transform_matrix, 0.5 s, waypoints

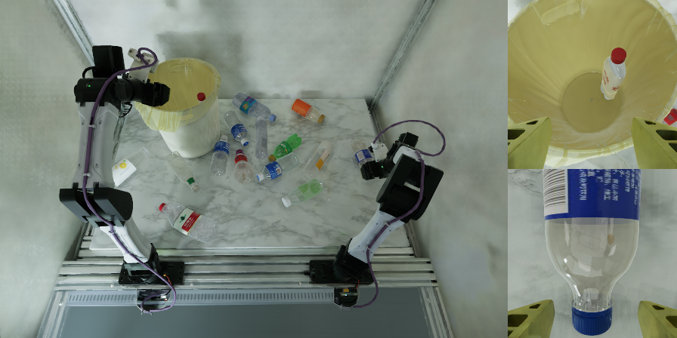R 356 -484 42, 32 3 -95, 17 -98 3, 57. L 457 266 372, 71 -28 -64, -37 -93 0, 54. Camera -168 -10 963, 51 -2 -86, -1 -100 1
right matrix: 0.932 0.175 0.318 0.356 0.174 -0.984 0.031 -0.484 0.318 0.027 -0.948 0.042; gripper: 0.057
left matrix: 0.596 -0.373 0.711 0.457 -0.243 -0.928 -0.283 0.266 0.766 -0.004 -0.643 0.372; gripper: 0.054

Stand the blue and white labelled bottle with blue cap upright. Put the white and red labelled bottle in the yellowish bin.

right matrix: 0.942 0.169 0.289 0.354 0.162 -0.986 0.048 -0.481 0.293 0.001 -0.956 0.025; gripper: 0.056
left matrix: 0.596 -0.374 0.711 0.457 -0.244 -0.928 -0.284 0.266 0.766 -0.004 -0.643 0.372
